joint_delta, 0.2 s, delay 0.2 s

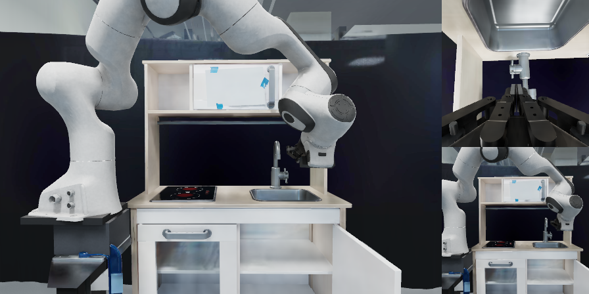R joints -37 45 43 -107 45 124 9, 601 201 367, -7 91 -42, -100 -6 4, 2. Camera 371 -753 437, -4 100 -3, 100 4 0

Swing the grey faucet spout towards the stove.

R486566561509593508426498
